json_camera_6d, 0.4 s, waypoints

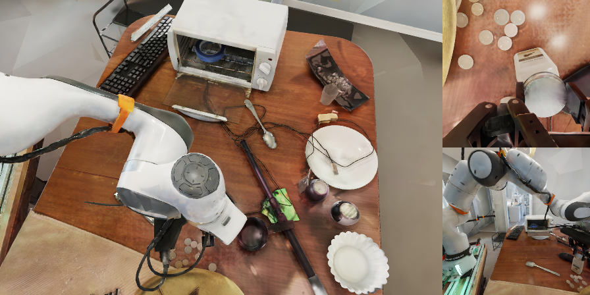R -35 192 718, 1 45 89, -11 -89 45, 44. Camera 836, 0 -45 -89
{"arm": {"position": [-0.035, 0.192, 0.718], "rotation": [-0.994, 0.099, -0.044, -0.108, -0.889, 0.445], "gripper": 0.044}}

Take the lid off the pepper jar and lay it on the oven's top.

{"arm": {"position": [-0.035, 0.197, 0.722], "rotation": [-0.689, 0.648, -0.324, -0.725, -0.617, 0.306], "gripper": 0.004}}
